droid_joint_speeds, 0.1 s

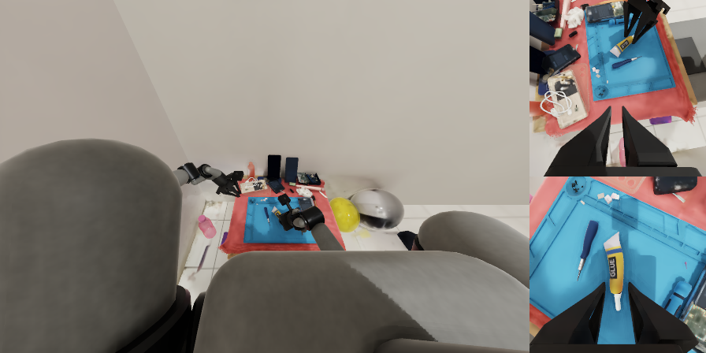R joints 23 15 -25 -125 -13 67 -15, 417 -30 22, 41 31 -86, 50 -86 -8, 35. L joints -33 46 -44 -74 4 -15 -69, 500 184 114, -11 -60 -79, -98 18 -1, 16. Torso joints 256. Base. Camera 64 61 667, 71 0 -71, 0 -100 0

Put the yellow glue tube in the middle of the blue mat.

[0.00, 0.00, 0.00, 0.00, 0.00, 0.00, 0.00, 0.60, 0.00, 0.00, 0.00, 0.00, 0.00, 0.00, 0.00, 0.82, 0.000, 0.000, 0.000, 0.00]
